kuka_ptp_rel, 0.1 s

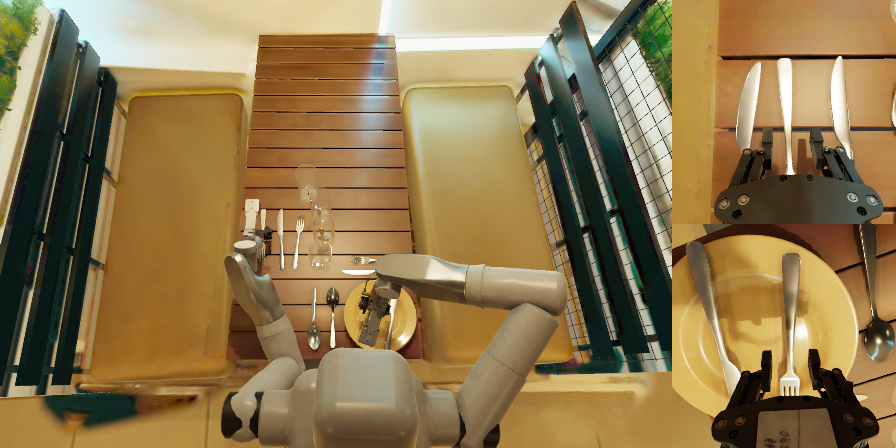R joints 114 29 -125 -116 21 -2 58, 264 -58 93, -16 9 -98, 27 96 5, 32. L joints -19 -10 -18 -101 63 67 -58, 528 312 54, 64 5 -77, 6 -100 -2, 33. Camera 68 54 1231, 39 0 -92, 4 -100 1

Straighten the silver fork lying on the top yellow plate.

R: PTP_REL {A1 -0.28, A2 -1.26, A3 0.11, A4 0.56, A5 0.69, A6 1.17, A7 0.45}
R: GRIP(32.0)
